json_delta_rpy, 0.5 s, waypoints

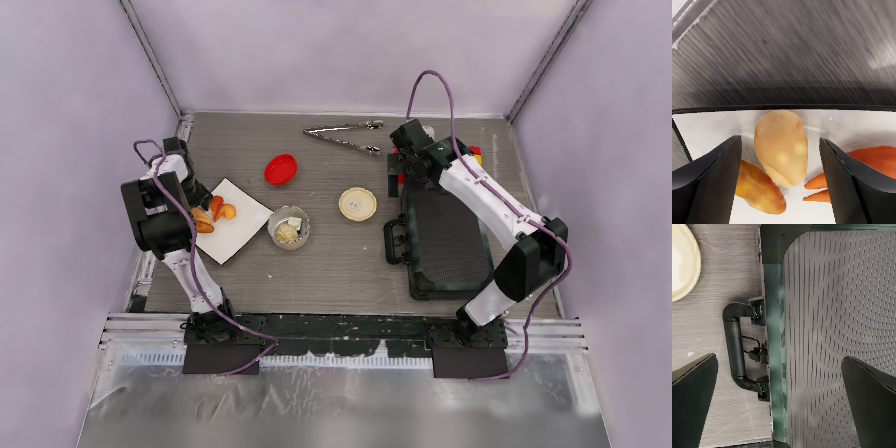R 314 -171 197, 49 -13 -86, -1 -99 15, 87. L 335 443 32, 11 29 -95, 77 -64 -10, 54. Camera -198 39 981, 47 -1 -88, 1 -100 1

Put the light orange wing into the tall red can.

{"right": {"position": {"x": 0.0, "y": 0.0, "z": -0.2}}, "left": {"position": {"x": 0.6, "y": 2.0, "z": -0.5}, "rotation": {"roll": 0.1, "pitch": -0.4, "yaw": 0.4}, "grip": 0.57}}
